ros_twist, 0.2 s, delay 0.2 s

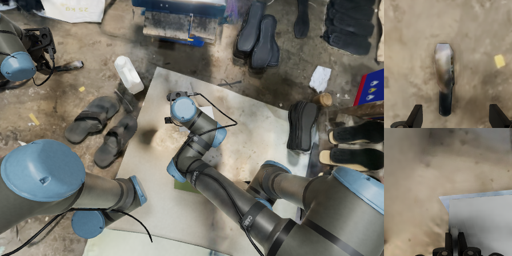R 366 -22 64, -1 -1 -100, 13 -99 1, 9. L 602 497 116, 0 0 -100, -97 -25 0, 77. Camera 293 10 949, 4 -10 -99, -1 -100 10

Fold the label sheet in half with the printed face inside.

right_twist: {linear: {x: -0.001, y: 0.008, z: -0.027}, angular: {x: 0.00, y: 0.00, z: 0.00}}
right_gripper: {position: 0.000}
left_twist: {linear: {x: 0.000, y: 0.000, z: 0.000}, angular: {x: 0.00, y: 0.00, z: 0.00}}
left_gripper: {position: 0.077}
